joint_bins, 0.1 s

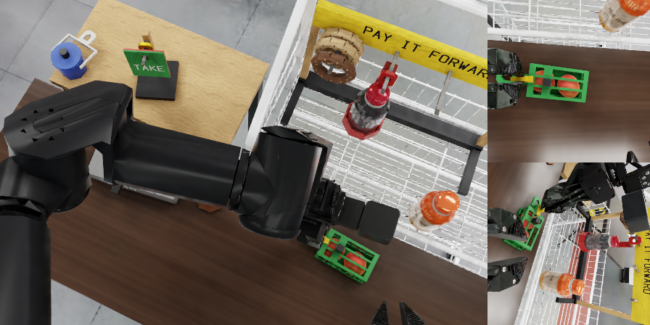R joints 5 -71 57 -147 -47 6 -53, 302 -115 140, 81 30 -50, 35 -94 0, 24. L joints 104 148 88 -111 48 69 -24, 378 23 60, 1 -26 -97, -100 0 -1, 6. Camera 190 89 985, 27 12 -96, 40 -92 0

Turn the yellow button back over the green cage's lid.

128 128 128 128 128 128 128 70 128 128 128 128 128 128 128 52
